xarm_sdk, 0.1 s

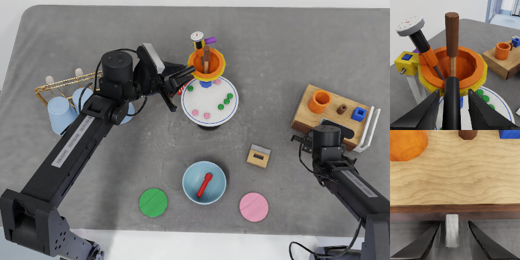R 343 -337 32, 59 -28 -76, -42 -91 0, 27. L 430 55 262, 50 -80 -34, -85 -52 -2, 28. Camera -2 2 976, 37 3 -93, 2 -100 -2
right.set_servo_cartesian([342.7, -336.9, 32.2, 179.9, -40.8, -24.8])
right.set_gripper_position(255)
left.set_servo_cartesian([430.5, 54.9, 262.3, -175.9, -70.0, -62.4])
left.set_gripper_position(262)

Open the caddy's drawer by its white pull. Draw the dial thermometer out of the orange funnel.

right.set_servo_cartesian([341.8, -335.0, 30.3, 180.1, -40.2, -24.3])
right.set_gripper_position(0)
left.set_servo_cartesian([432.0, 55.0, 262.3, -176.1, -70.2, -61.7])
left.set_gripper_position(0)
